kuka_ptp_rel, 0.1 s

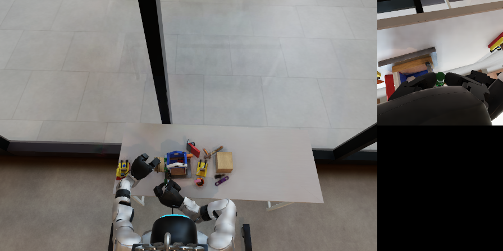R joints -49 -21 115 7 -82 66 -15, 258 56 80, 79 20 -57, -5 96 28, 12, tips -19 80 126, -19 97 121, -51 43 53. L joints -36 24 -14 60 89 -37 77, 356 102 97, 55 -61 -57, 17 -59 79, 11, tips 19 73 123, 13 85 122, 47 33 51. Camera 31 -30 1110, 45 -1 -89, 0 -100 2

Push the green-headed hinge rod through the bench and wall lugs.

R: PTP_REL {A1 -0.10, A2 0.04, A3 -0.53, A4 0.47, A5 0.85, A6 -0.62, A7 -0.89}
R: GRIP(0.0)
L: GRIP(0.0)
